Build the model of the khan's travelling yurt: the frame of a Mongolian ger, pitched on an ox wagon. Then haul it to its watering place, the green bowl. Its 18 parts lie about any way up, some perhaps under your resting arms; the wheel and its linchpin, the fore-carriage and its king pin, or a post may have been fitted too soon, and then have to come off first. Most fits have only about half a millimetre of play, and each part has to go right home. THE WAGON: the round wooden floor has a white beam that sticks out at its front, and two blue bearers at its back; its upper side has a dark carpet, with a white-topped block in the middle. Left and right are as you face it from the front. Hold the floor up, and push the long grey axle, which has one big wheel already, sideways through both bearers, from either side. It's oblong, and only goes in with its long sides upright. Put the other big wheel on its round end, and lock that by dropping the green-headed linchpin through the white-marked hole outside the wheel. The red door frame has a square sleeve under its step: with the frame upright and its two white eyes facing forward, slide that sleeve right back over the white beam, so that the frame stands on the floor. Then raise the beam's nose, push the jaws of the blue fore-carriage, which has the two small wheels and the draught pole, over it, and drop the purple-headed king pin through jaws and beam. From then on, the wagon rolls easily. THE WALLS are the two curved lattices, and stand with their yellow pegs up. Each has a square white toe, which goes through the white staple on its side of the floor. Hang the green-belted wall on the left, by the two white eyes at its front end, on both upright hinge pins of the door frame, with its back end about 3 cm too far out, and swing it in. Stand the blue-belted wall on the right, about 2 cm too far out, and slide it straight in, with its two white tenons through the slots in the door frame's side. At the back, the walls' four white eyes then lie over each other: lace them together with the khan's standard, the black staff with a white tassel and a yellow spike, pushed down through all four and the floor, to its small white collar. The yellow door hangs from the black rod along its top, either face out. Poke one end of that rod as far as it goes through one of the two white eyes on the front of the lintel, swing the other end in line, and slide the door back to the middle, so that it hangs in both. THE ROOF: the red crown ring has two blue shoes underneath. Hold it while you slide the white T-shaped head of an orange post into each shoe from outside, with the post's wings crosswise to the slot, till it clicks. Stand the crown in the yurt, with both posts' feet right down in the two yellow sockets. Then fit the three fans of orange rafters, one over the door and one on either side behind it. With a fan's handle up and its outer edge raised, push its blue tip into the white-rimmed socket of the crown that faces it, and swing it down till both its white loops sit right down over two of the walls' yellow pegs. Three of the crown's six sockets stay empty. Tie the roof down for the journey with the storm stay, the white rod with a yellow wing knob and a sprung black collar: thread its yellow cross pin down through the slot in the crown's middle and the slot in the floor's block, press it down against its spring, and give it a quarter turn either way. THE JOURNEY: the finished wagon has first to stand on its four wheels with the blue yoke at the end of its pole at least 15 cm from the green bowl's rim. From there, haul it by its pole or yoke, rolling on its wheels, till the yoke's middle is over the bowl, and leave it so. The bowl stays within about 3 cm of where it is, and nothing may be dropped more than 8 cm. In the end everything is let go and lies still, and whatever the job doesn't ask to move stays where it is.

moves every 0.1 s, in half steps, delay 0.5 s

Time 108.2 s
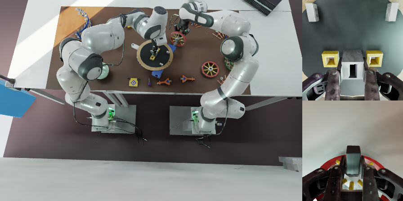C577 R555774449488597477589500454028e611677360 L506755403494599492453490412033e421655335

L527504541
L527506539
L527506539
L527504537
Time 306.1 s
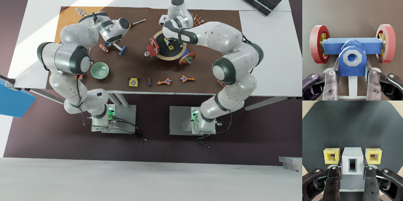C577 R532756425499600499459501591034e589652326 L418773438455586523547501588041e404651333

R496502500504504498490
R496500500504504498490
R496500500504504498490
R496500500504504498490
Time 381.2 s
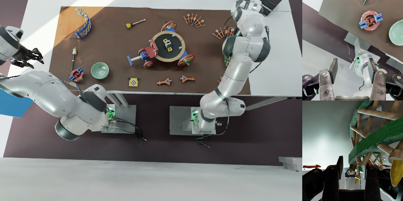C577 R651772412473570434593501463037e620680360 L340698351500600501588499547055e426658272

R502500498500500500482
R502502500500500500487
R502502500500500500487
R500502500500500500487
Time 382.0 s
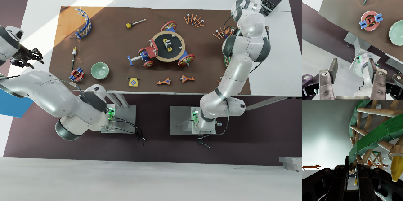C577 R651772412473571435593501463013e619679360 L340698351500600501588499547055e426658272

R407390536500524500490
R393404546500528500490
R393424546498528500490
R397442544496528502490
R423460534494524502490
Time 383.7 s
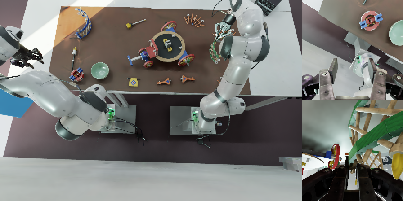C577 R614748425456572446578501438013e611671355 L340698351500600501588499547055e426658272

R419462540498522502490
R415462540498524502490
R405460544498528504490
R419464536498522504490
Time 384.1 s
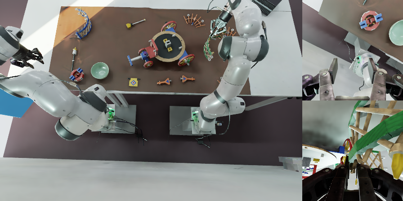C577 R602744430451571450572500430013e608670354 L340698351500600501588499547055e426658272

R417464534498522504490
R411462536496524504490
R401462540496528504490
R417466530496524504490
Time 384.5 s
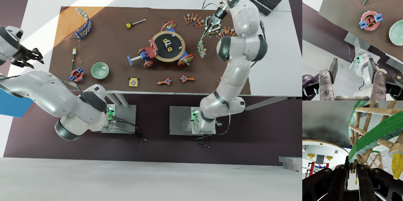C577 R592741434448572454566500425013e607669354 L340698351500600501588499547055e426658272

R415466530496522504490
R411464530496524504490
R401464536496528506490
R417466528496524506490
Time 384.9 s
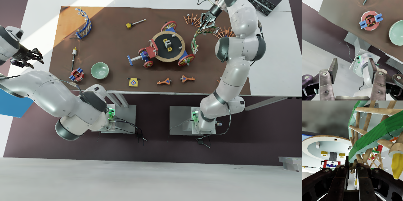C577 R580738439444572460558501419013e604668353 L340698351500600501588499547055e426658272

R413468526496524506490
R411468528496524506490
R401466532496526506490
R415468524496522506490
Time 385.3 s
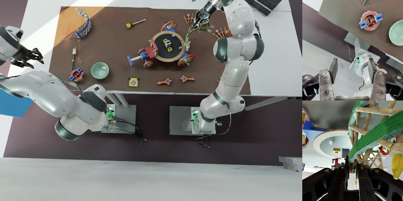C577 R569736444441573465551501414013e601668352 L340698351500600501588499547055e426658272

R413468526496522506490
R409468528494524508490
R401468534494528508490
R417470526494524508490
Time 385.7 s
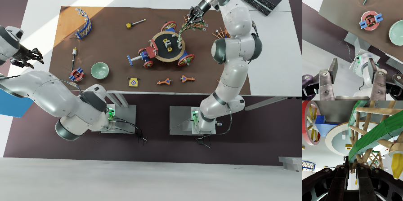C577 R560734448438573471544501410013e599667352 L340698351500600501588499547055e426658272

R413474526494522508490
R413474526494524508490
R411474530494524508490
R417476526494522508490
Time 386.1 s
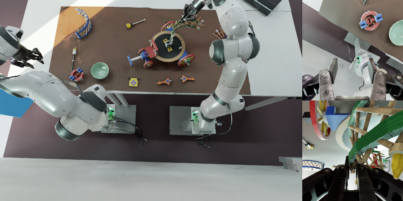C577 R548733452436573477536501407013e596667351 L340698351500600501588499547055e426658272

R428484523494518508490
R440490521494516508490
R448494519494516510490
R454496519494514510490
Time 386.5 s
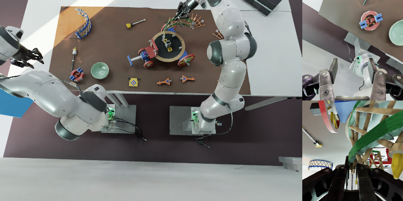C577 R538732456434573483527502404013e593667351 L340698351500600501588499547055e426658272

R458496517494512510490
R460494515494510508490
R460492515494510508490
R460492517494510508490
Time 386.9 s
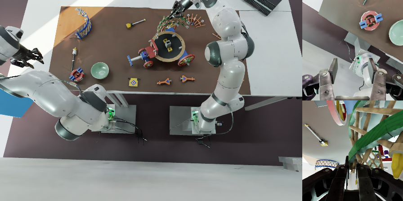C577 R530732459433573487520502402013e590667350 L340698351500600501588499547055e426658272

R460492517494510510490
R466492515494510510490
R472490513494508510490
R476488512494508508490
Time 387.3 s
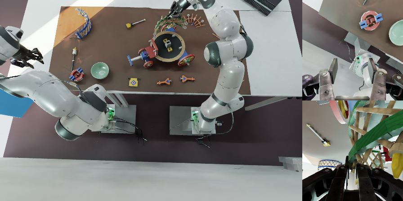C577 R527733459433573489518502402013e589667350 L340698351500600501588499547055e426658272

R476486512494506508490
R476486510494506508490
R476486510494506510490
R480488510496506508490
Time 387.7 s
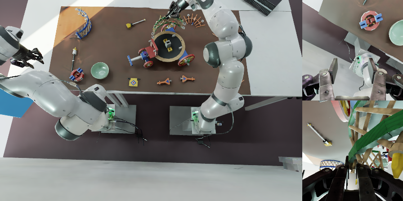C577 R525734460433573490517502401013e589668350 L340698351500600501588499547055e426658272

R488492512498504506490
R496494510
R500496508
R502496508
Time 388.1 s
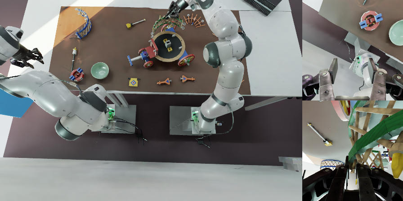C577 R523733460431572490515501401013e589668350 L340698351500600501588499547055e426658272

R502498504
hold
hold
R500500494
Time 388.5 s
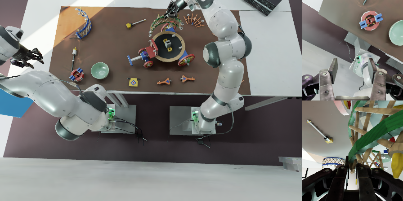C577 R522732461430570491513500401013e588668351 L340698351500600501588499547055e426658272

R500500494
R500500494
R500500496
R502500496
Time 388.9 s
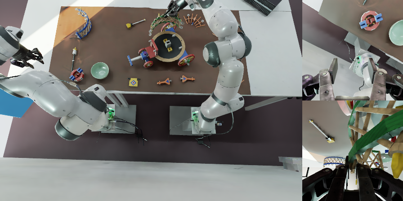C577 R522732462429570492513501401013e589669352 L340698351500600501588499547055e426658272

hold
hold
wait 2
R502514498496500498490
R502530496494500498490
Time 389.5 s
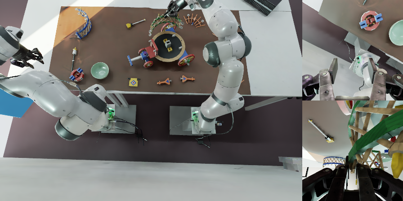C577 R522733461429570490513500401013e589669352 L340698351500600501588499547055e426658272

R504542496492500498490
R504546496494500496490
R504540496494500498490
R502532496
R502526496
R502524496
R502520496
R502520496
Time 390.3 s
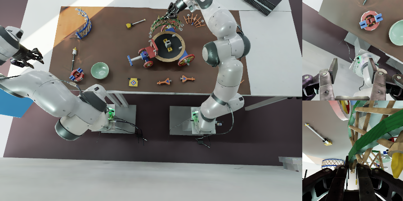C577 R522738461430570488514497401013e588670353 L340698351500600501588499547055e426658272

R502522496
R502524496
R502520496
R502516498
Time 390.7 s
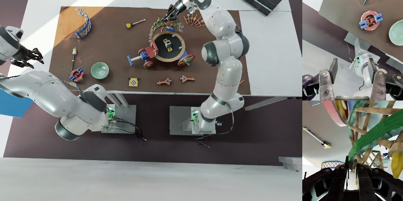C577 R522740461430570487513495401013e588671354 L340698351500600501588499547055e426658272

R502512498
R502510498
R502510498
R502510498
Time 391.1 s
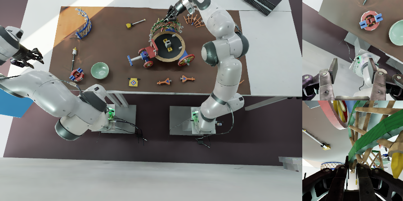C577 R522742460430570486513494401013e588672354 L340698351500600501588499547055e426658272

R500508498
R500504498
R500498496
R500494496
R500492496
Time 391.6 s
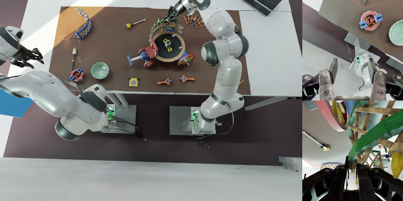C577 R523743460431571486513494401013e588672355 L340698351500600501588499547055e426658272

R502492496
R500494496
hold
hold
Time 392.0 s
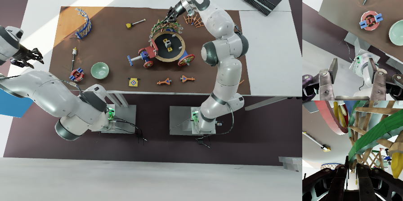C577 R523745461430571487514496401013e588672354 L340698351500600501588499547055e426658272

hold
hold
hold
hold
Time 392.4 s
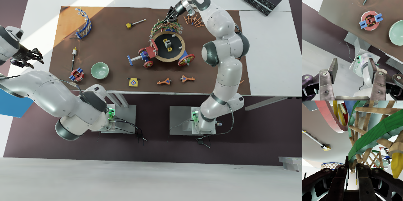C577 R523744460430570488514496401013e588671354 L340698351500600501588499547055e426658272

hold
R502500498
R504500492
R506500486
R508500482
R508498478500502500490
R510496478
R506496482
R504496486
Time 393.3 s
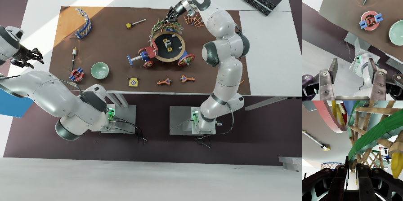C577 R523744459430570487514496401013e588670353 L340698351500600501588499547055e426658272

R502498492
R500498496
hold
hold
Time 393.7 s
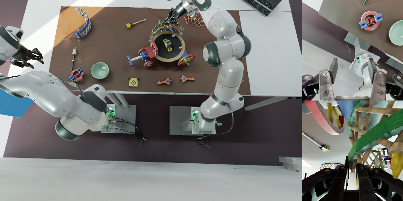C577 R524744457430570488513496401013e589669352 L340698351500600501588499547055e426658272

hold
hold
R500502498
R500504498
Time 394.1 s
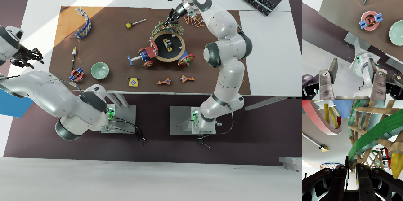C577 R524744456430570488513496401013e589668351 L340698351500600501588499547055e426658272

R500508498
R500510500
R500512500
R498514502
R498514502
R498516502
R498512502
R498510502
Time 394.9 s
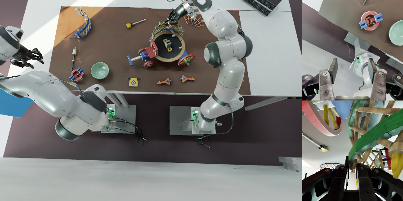C577 R525745456430570488513496401013e589667350 L340698351500600501588499547055e426658272

R498508502
R498508502
R498506502
R498506502
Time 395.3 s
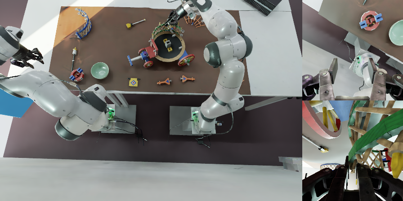C577 R525746456430570488512496401013e589667350 L340698351500600501588499547055e426658272

R498506502
R498506502
R498506502
R498506502
R498506502
R500506502
R500504502
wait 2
R500496502
R500494502
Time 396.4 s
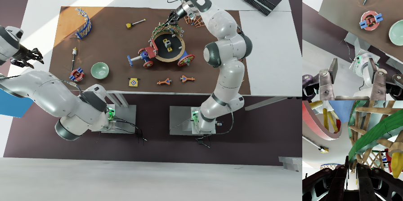C577 R524747456430570488512496401013e589668351 L340698351500600501588499547055e426658272

R500494502
R500496502
R502496502
R502498502
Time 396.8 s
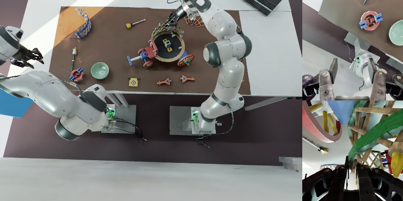C577 R524747456430570488513496401013e589668351 L340698351500600501588499547055e426658272

R504498502
hold
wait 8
R500504498
R500508498
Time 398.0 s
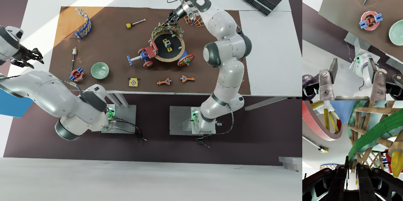C577 R524748456430570488513496401013e589668351 L340698351500600501588499547055e426658272

R502510496500504498490
R502512494500506498490
R506510490500510498490
R508510486500512498490
R512508482502516498490
R514504478502518498490
R517502474502520500490
R515502470502522500490
R511502472502518500490
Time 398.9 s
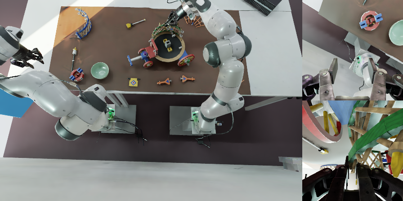C577 R525749456430571488512495401013e589668351 L340698351500600501588499547055e426658272

R505502474502514500490
R500502478502512502490
R498502480500510502490
R496502482500508502490
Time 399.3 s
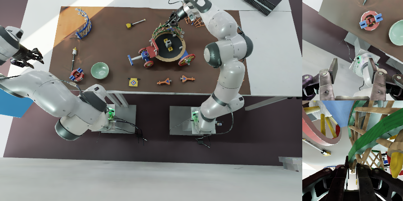C577 R527749456430571493506495400013e589666349 L340698351500600501588499547055e426658272

R498502482500506502490
R498502484
R500504488
R500504492
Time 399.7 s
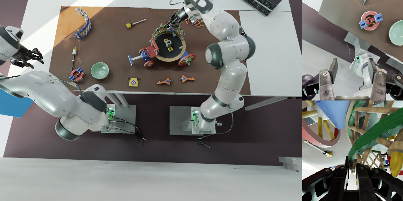C577 R528749455430571495503496400013e590664346 L340698351500600501588499547055e426658272

R500504494
R500504498
R500504498
R500504498
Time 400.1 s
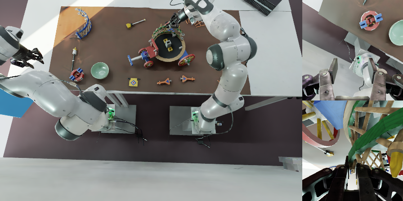C577 R527749453430571498500496400013e590662344 L340698351500600501589499547055e426658272

R500504498
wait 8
R502504500500498498514
R502502502
R502502502500500498513
R504502506500500498505
R504500508
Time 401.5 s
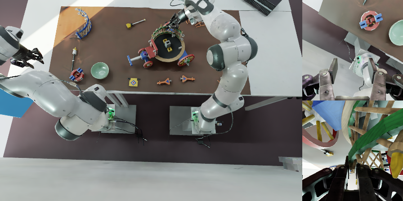C577 R527749452429571497500496400013e590662344 L340698351500600501589499547055e426658272

R504498508
R518482510
R532466511
R548448509
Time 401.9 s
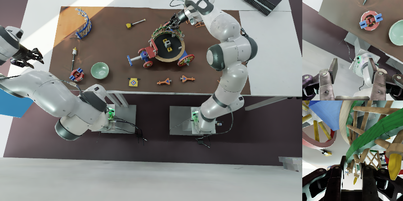C577 R527749452429570496501495400026e590662344 L340698351500600501589499547055e426658272

R560432505
R546442499
R528456495
R510474492
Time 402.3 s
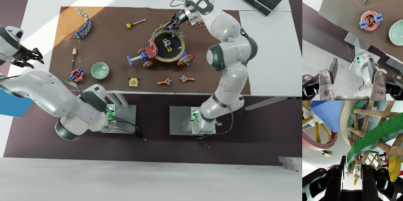C577 R529748453430571496501496400026e591662344 L340698351500600501589499547055e426658272

R498486490
R498490490
R498490492
R498490492
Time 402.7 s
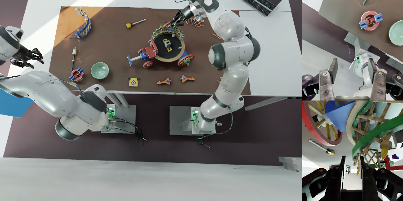C577 R536742454430571497502497400026e592661343 L340698351500600501589499547055e426658272

R498492494
R498496494
R500500496
R502504496
